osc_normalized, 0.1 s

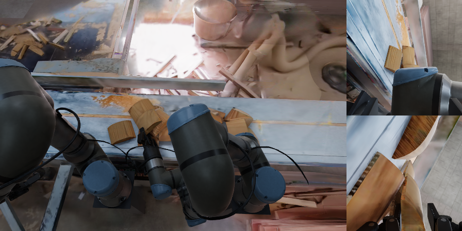R 255 186 161, 91 36 -19, -3 51 86, 37. L 18 535 305, 73 -57 -37, 29 -23 93, 88. Camera -158 44 1037, 50 1 -86, 4 -100 1

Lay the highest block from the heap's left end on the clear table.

[0.000, 0.000, 0.000, 0.000, 0.000, 0.000, 0.24, 0.000, 0.000, 0.000, 0.000, 0.000, 0.000, -1.00]
